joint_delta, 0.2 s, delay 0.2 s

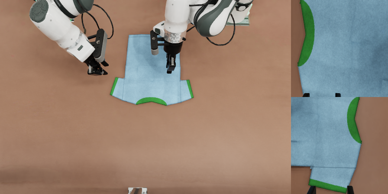R joints 18 4 16 -127 25 145 -74, 476 -152 225, 7 38 -92, 100 -3 6, 39. L joints -40 9 -4 -131 29 151 19, 435 129 154, 32 -2 -95, -95 -2 -32, 33. Camera 873 28 1040, -32 -1 -95, -2 100 0

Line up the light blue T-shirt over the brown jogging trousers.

R452507468608565320427499 L540595475632387433627499
